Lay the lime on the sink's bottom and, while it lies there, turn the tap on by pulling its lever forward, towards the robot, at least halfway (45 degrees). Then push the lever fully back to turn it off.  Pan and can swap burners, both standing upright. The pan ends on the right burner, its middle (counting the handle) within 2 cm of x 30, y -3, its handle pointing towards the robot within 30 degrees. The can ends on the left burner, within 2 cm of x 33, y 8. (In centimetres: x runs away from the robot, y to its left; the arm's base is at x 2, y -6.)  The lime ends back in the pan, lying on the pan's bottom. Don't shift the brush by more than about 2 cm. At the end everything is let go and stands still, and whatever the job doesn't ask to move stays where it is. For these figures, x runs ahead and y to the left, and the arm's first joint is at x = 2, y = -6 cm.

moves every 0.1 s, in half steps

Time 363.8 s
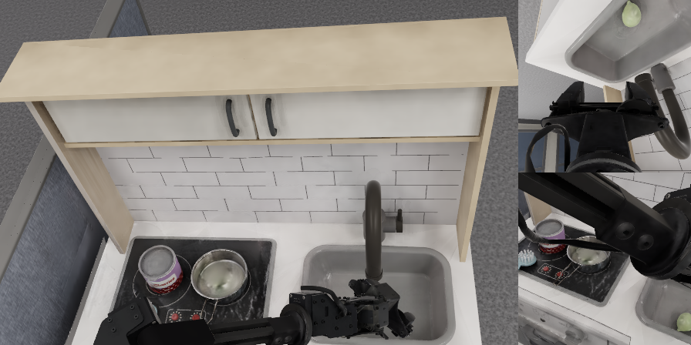C549 R518706355542577548431493572050

R449572514456420485500
R459594522463424496500
R464612526468428506500
R482604521479448512500
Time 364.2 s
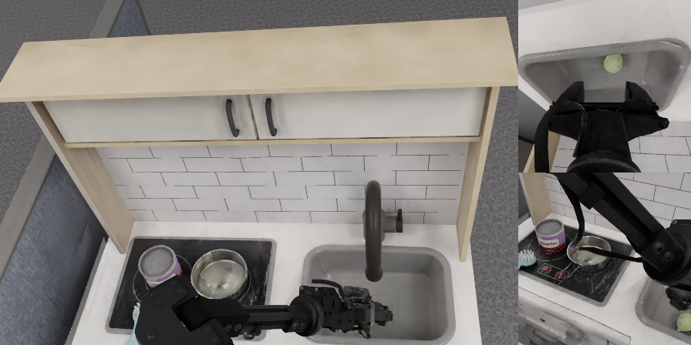C549 R508724363519587545403508525050

R498584518488468515500
R508558509494484513500
R506540500497490509500
R509520492
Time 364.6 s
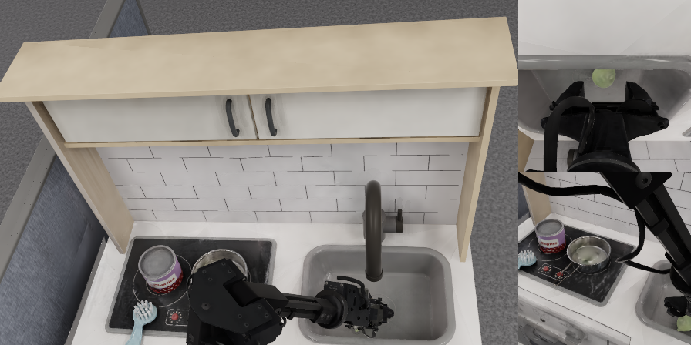C549 R507734367506589545401501511050

R506510487
R506504487
R507504486
R509504486
R507504486
R505504491
R504504493
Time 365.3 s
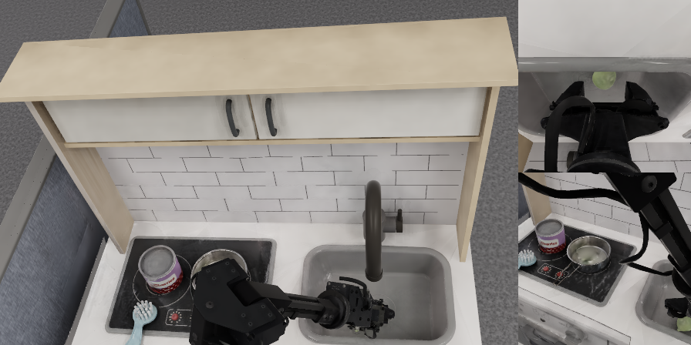C549 R508734367506589544401501511050

R502502494
hold
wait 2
R501512503
R502524507
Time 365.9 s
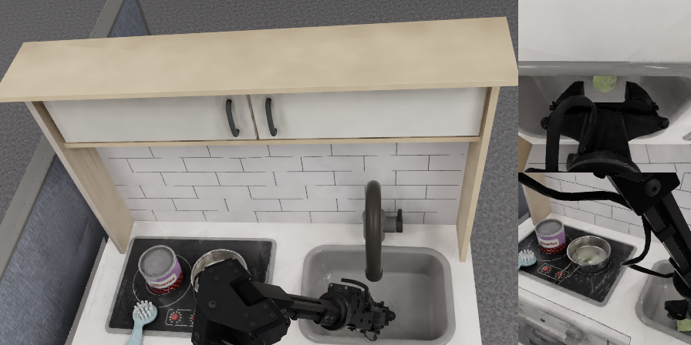C549 R507736367505590544401500510050

R502536511
R505540516
R506534515
R502526513
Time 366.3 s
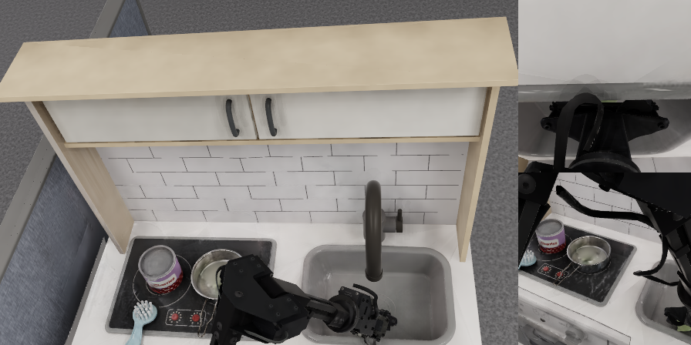C549 R509743368504589545401499512050

R501514509
R500506506
R501500504499500497460
R501498504499500497460
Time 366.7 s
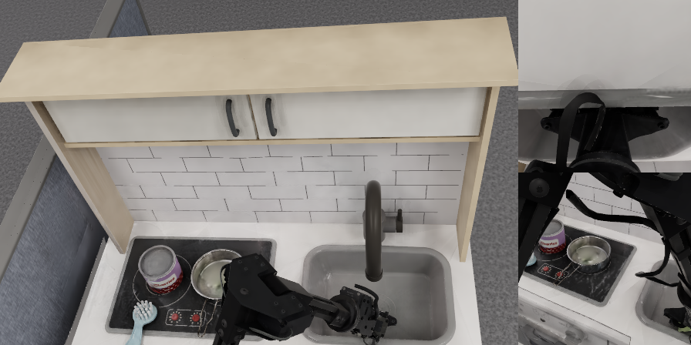C549 R509744369504590544401499512036

R501500504499500497463
R501500504501500498467
R499500504501500498467
R502498501501500498467
